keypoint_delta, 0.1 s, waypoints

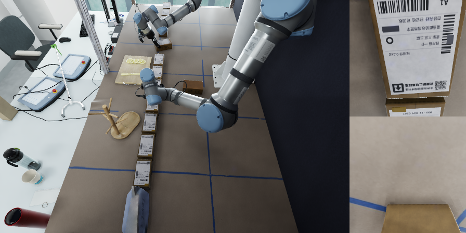R -133 967 1458, 47 87 15, -30 0 95, 88. L -132 922 864, 2 88 48, -100 0 4, 87. Camera 1003, 1 82 57, 100 -1 0

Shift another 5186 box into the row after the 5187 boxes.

R502500499489499540513499463 L499500501497501499506499498
